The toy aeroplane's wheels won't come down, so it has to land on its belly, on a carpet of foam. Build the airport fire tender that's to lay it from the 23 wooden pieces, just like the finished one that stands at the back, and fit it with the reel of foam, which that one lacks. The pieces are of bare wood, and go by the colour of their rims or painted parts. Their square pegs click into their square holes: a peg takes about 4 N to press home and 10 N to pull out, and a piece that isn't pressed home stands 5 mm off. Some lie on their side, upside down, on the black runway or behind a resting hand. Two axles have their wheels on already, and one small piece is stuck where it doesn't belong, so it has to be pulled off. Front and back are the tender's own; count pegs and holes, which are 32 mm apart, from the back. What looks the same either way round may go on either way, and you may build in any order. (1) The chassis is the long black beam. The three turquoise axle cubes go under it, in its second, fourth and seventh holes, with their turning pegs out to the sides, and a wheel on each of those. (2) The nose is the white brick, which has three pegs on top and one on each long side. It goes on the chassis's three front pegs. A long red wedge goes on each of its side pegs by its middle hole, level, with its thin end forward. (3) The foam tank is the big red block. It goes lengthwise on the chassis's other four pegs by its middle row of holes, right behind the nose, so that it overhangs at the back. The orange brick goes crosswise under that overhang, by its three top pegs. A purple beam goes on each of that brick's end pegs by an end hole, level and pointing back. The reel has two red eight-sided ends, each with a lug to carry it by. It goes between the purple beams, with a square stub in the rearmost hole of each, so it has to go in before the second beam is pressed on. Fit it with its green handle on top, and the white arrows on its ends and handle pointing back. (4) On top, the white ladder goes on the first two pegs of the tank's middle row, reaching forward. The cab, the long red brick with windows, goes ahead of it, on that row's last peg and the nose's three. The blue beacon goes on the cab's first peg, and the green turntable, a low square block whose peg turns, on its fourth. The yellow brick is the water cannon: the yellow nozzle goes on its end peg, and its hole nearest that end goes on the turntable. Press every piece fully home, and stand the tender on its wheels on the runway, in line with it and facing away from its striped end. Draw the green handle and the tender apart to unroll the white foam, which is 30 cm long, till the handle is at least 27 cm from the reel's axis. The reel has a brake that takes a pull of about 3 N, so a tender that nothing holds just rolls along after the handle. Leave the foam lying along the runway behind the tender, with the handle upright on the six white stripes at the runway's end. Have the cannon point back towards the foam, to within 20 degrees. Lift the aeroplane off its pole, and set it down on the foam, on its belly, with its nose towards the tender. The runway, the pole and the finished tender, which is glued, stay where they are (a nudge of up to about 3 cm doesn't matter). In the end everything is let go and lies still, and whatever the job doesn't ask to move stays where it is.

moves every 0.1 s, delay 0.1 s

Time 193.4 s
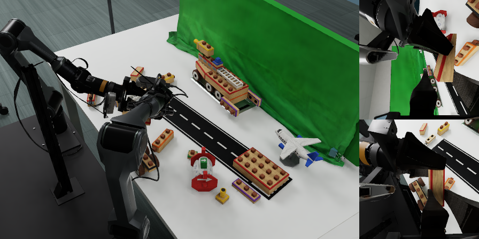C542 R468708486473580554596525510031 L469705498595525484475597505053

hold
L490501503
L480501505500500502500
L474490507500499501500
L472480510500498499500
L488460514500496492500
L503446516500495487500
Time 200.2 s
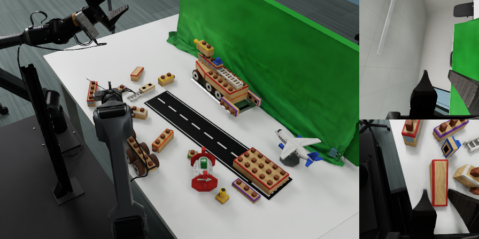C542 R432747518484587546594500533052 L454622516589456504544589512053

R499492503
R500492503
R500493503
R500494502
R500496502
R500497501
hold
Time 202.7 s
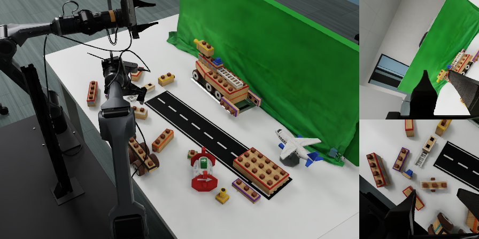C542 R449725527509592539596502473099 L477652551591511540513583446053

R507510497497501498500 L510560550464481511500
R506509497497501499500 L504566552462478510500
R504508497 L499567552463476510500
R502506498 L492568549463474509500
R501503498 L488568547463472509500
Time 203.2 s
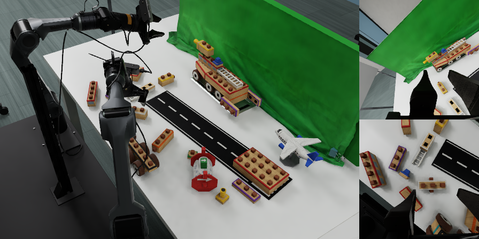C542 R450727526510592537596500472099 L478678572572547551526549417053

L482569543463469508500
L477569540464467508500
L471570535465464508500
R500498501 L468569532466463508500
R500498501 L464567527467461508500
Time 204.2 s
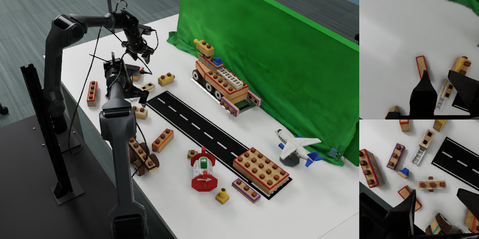C542 R451728526511593536596500472099 L454729595513596525592498461053

L483520501490485505500
L491510500495492503500
L496504499498497502500
L498502500
L498503500
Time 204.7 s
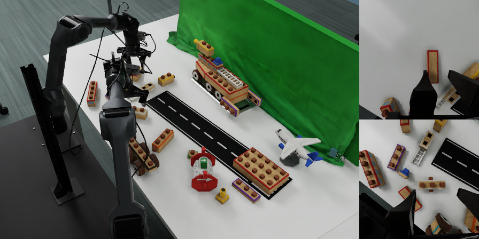C542 R451728526511593536596500472099 L449735595505599516597499478053

L498503500
L498503499
L498502499
hold
hold
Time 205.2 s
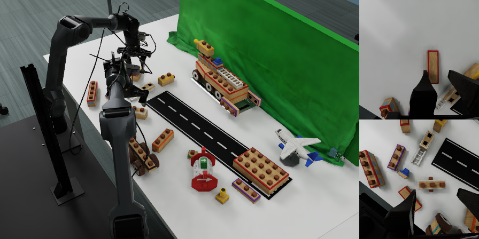C542 R451727526511593536596500472099 L449735595504599516598499478053

R501510503 L499509501
R502517505 L499516502
R502520507 L498521503
R502515506 L498516503
R503514505 L500513504
R503512506 L501511504
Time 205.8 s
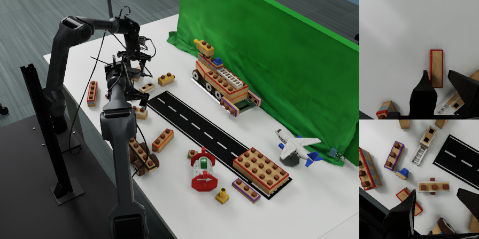C542 R451732528511593536596500472099 L448740595503599514598500479053

R503512506 L501511504
R503511506 L500511504
R502508507 L500511504
R502506508 L500510504
R502506508 L500510504
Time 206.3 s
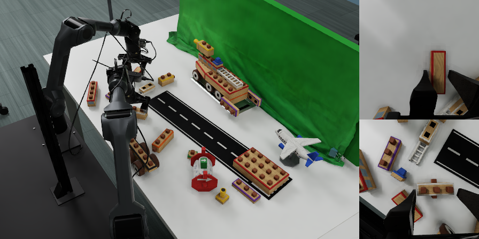C542 R451737528511593534596499472099 L449744596503599514598500479053

R501504506 L500507504
R501501505 L500505503
R501499504 L500503503
R501498504 L500502502
R501499504502500500460 L500502502502500499460
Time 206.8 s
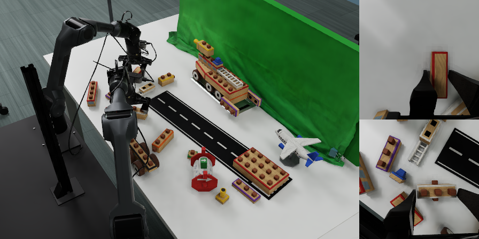C542 R452739529511593535596499472099 L449746596503599514598500479053

R501499504502500500460 L500502502502500499460
R501500502501500500460 L500501502501500499462
R501501501501500500460 L500500502501500499470
R500501501501500500460 L500500502501501499470
R500501501500500500460 L500500502501500500470
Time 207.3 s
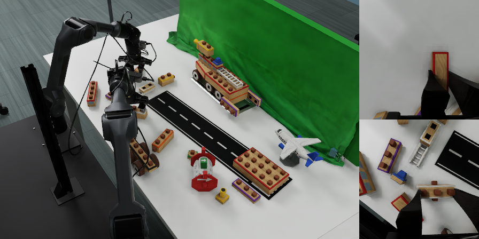C542 R452738530510593536596500472077 L449746596503599515598500479031

hold
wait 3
R500494499 L500494501
R500488500 L500487500
R500482499 L500482500
R500477499 L500477499
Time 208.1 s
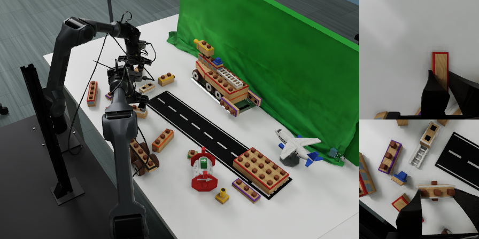C542 R452737531511593536596500471077 L448746597503599516598500479031

R499482499 L500479498
R499489498 L500483497
R499495497 L500488496
R499497498 L500490496
R499497498 L500490496
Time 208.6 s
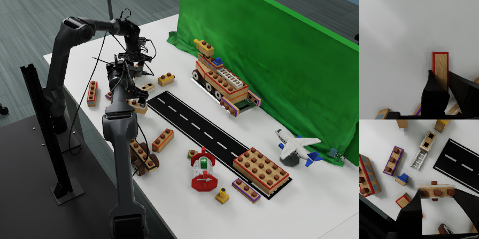C542 R452733531511592537596500471077 L449743598504598517598500479031

R499497498 L500490496
R499497499 L500492497
R499497499 L501495497
R499496500 L501498498
R500497500
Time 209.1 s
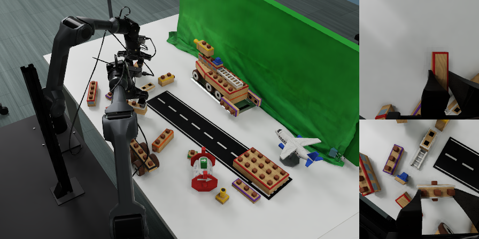C542 R452733531511593535596500471077 L448740597503599516598500480031

R500497500
R500497500
R500497500
R500498500
R500498500
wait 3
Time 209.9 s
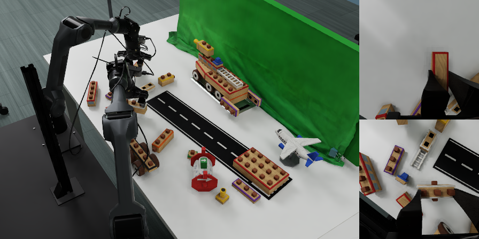C542 R452732531511593536596500472077 L448740597503599516598500479031

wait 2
R506493497503505503490 L496491494
R512485494504511507490 L492482489
R522472489508521513490 L483468478
R529463484511528518490 L476460468499500500490
R534459475513534521490 L478457456501510501490
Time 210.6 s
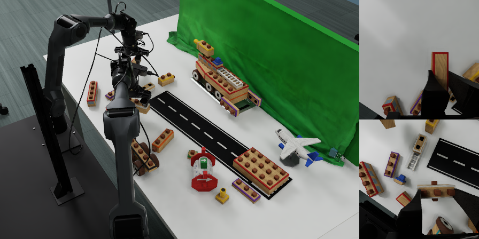C542 R458725526508592539588512455077 L445729593505598518598499480031

R535459469514536523490 L484456448503519502490
R534464461515537524490 L503464446507535503490
R533468457515538524490 L517472447510546504490
R531474451515538524490 L525480451513552505490
R529479447515538525490 L528484455515553506490
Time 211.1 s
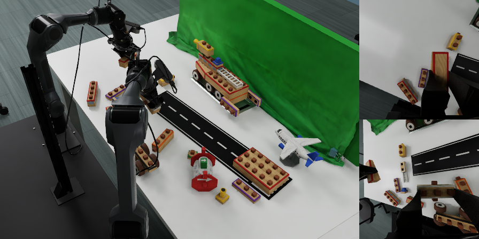C542 R473709508505585552544545423077 L446712571513596523578504438031

R526485443516538525490 L528486457517553505490
R524490441516538525490 L527486457519554504490
R521497440516537524490 L524485455520554503490
R518501440516536523490 L522485454520553503490
R513505451514529519490 L520485453521552502490
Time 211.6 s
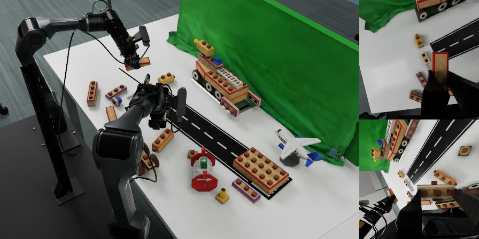C542 R483705484510576564488564424077 L456705554527592529520524405031

R510505463511523516490 L518485452522552501490
R506503481507513509490 L514485451523552500490
R503501494504507505490 L512485450524551500490
R501499501502503501490 L509485450525550499490
R501499503 L506485449525549498490
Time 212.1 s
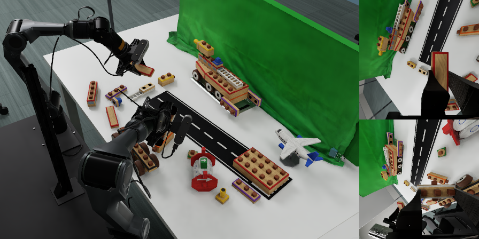C542 R486706471515571568460567438077 L462697533548584526453550427031

R501500502 L503486450526549496490
R501500502 L500486449527549495490
R500501502 L497486449527548494490
R500501502 L494486449528547492490
L491486450528546490490
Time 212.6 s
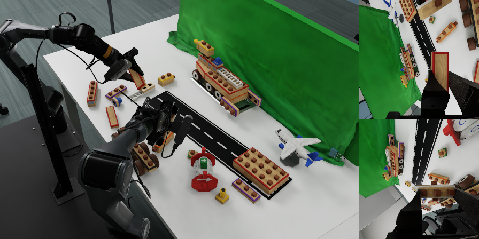C542 R486706471516571569459568440077 L461690511567573514427568494031

L488487451528546489490
L487489451529545487490
L487491452529544485490
L505504453527537484490
L523516455524531484490
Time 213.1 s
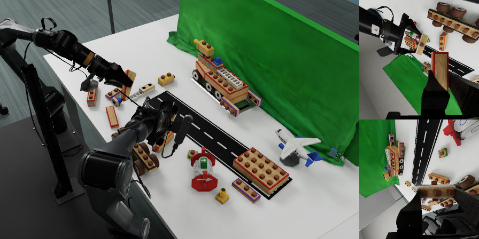C542 R486706471516571569459568440077 L456685491579560492456566561031

L536535460515520490490
L542551465507513496490
L537550473502508500490
L532544480499506502490
L522526488499503501490
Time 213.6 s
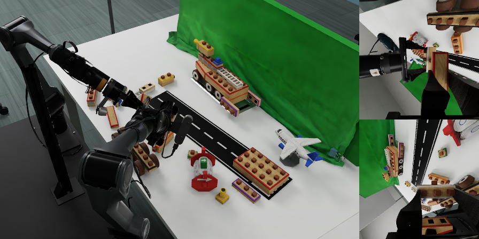C542 R486706472516571569459568439077 L470698479582554483479557579031

L515517493
L508511496
L504507497
L503505496
L502505496
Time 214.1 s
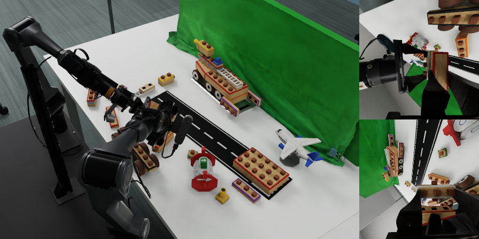C542 R486706472516571569459568439077 L474703477582554482480557579031

L502505496
L502505496
L502504497
L501502498
hold
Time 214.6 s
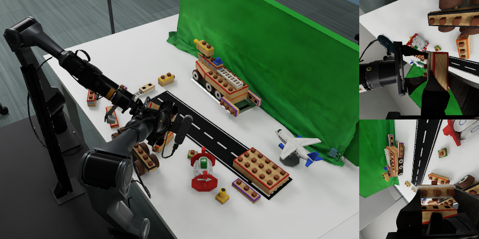C542 R486706472516571569459568439077 L474704476581555481480558579031

hold
hold
L503500500499501500490
L506501501498502499490
L507500500498502498490
L507502499
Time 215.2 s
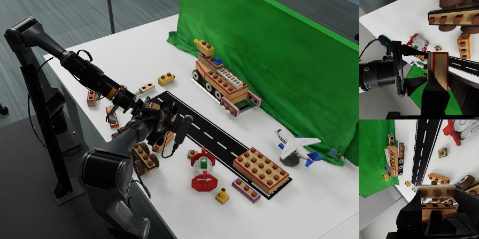C542 R486706472516571569459568439077 L476704477582554479481559579031

L506504499
L505504500
L504502500
L502501501
hold
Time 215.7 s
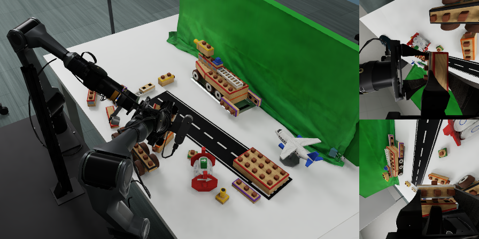C542 R486706472516571569459568439077 L478705476582553478482560578031

hold
hold
hold
L501501501
L502502500
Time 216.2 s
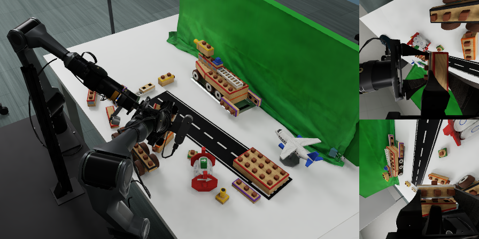C542 R486706472516571569459568439077 L478705477582553478482560578031

L503502500
L503501499
L503500499
L503500499
L503500499
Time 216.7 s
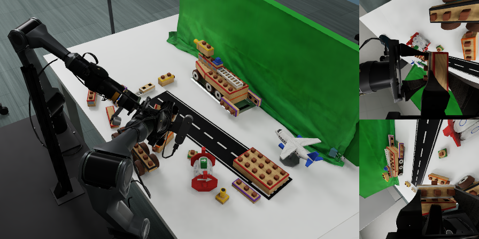C542 R487706472516571569459568439077 L479706476582553478482560578031

L502500500
R498500500 L502500500
R498500500
R498500500
R498500500
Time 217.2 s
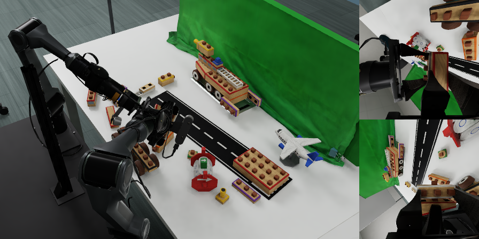C542 R487706471517571569459568439077 L479706476582553478482560578031

hold
hold
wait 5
L496497500
L492494501
L491494501
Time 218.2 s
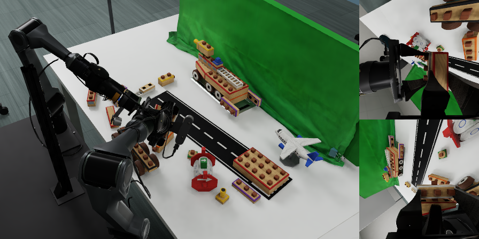C542 R487706471517571568459568439077 L479706476582553478482560578031

L490494502
R504500499 L488494502
R506500498 L488493502
R505501497 L492496501
R504501497 L496498500
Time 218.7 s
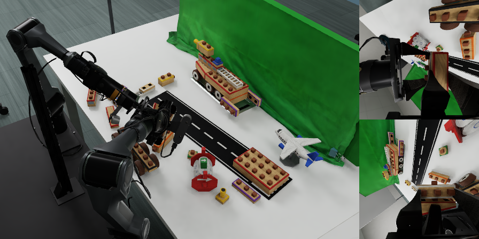C542 R485706472515570570460569439077 L478705477582553478482560578031

R503501498 L498500500
R503501498 L498500500
R502501498 L498500500
L497500499
L497500499
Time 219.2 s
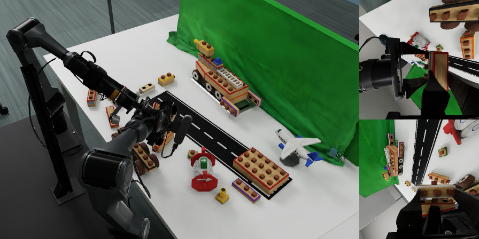C542 R486706472515571569459568439077 L478705477582553479482560578031

L497500499
L497500499
L497500499
L497500499
L498500500
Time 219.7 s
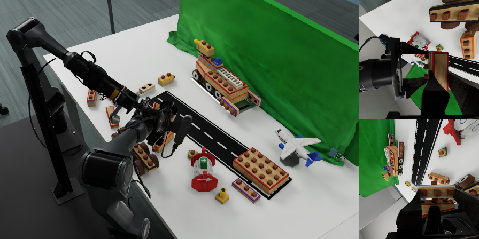C542 R486706472516571569459568439077 L478705477582553478482560578031

L498500500
L498501500
hold
hold
hold
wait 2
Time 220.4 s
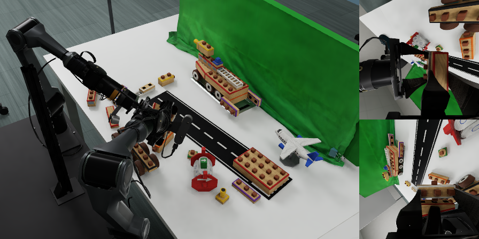C542 R486706472516571569459568439077 L477705477582553478482560578031

hold
L497498499
L495496498501501499490
L498498498
L502502500
L504504501
L504505501
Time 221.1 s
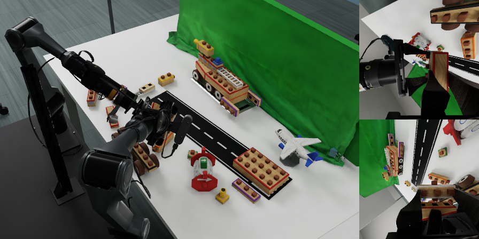C542 R486706472516571569459568439077 L477704476582552477484560578031

L504505501
L503505501
L503505501
L503505501
L503505501
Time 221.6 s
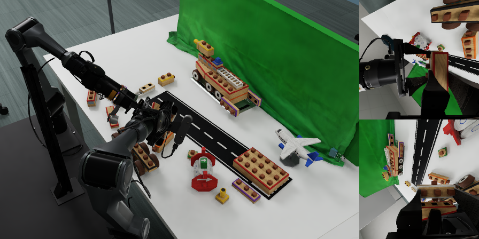C542 R486706472516571569459568439077 L477704476583551477484560578031

L502503501
L502501501
hold
hold
hold
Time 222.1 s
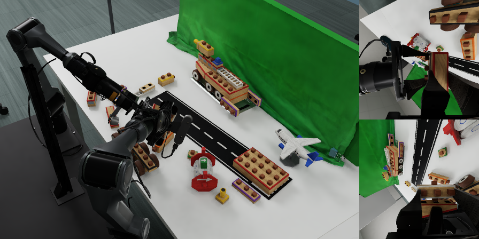C542 R486706472516571569459568439077 L477705476582553478483559579031

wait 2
L498496500
L495494501500499500490
L498497501
L501498502
L503498502
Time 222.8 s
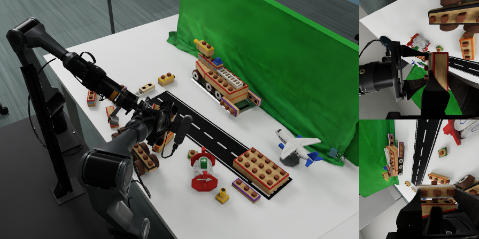C542 R486706472516571569459568439077 L477705476582553478483559579031

L503499502
L502500501
hold
hold
hold
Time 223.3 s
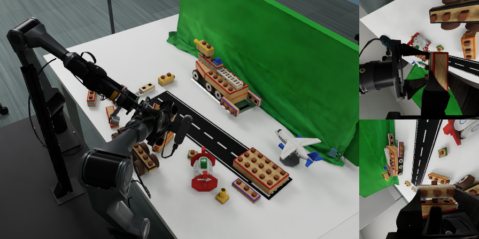C542 R486706472516571569459568439077 L478705476582553478483559579031

L498499502
L495498502
L494498502
L497499502
L500502503500498501490
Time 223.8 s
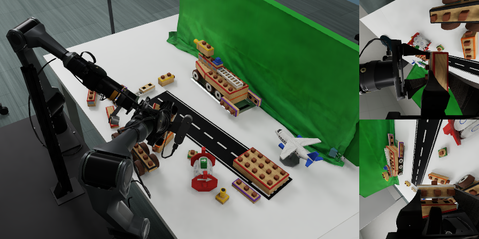C542 R486706472516571569459568439077 L478705476582553478483559579031

L501503503
L502503503
L502502502
L501501502
L500501502
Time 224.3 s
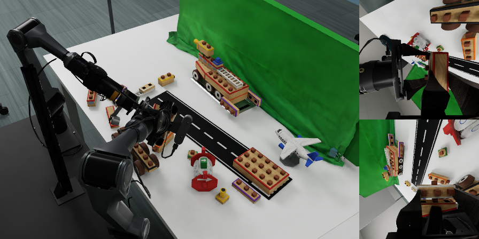C542 R486706472516571569459568439077 L478705476582553478482560578031

L500501502
L500501502
L500501502
hold
hold
